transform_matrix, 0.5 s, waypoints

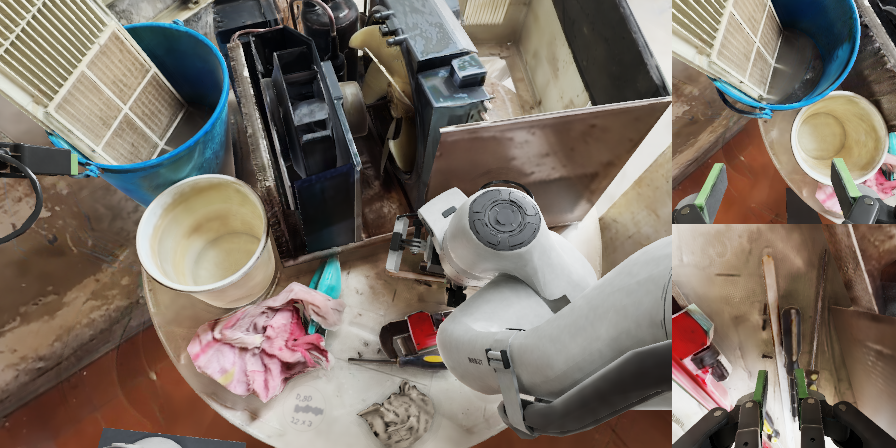R 371 -158 75, 17 -2 -99, 98 -11 17, 28. L 352 368 400, 48 1 -88, 2 -100 0, 91. Camera 100 -28 844, 41 9 -91, 10 -99 -6
right matrix: 0.116 0.979 0.168 0.371 0.993 -0.114 -0.022 -0.158 -0.002 0.169 -0.986 0.075; gripper: 0.028
left matrix: 0.875 0.018 0.484 0.352 0.017 -1.000 0.006 0.368 0.484 0.003 -0.875 0.400; gripper: 0.091

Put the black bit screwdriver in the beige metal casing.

right matrix: 0.117 0.977 0.177 0.384 0.993 -0.115 -0.024 -0.154 -0.003 0.179 -0.984 0.067; gripper: 0.027
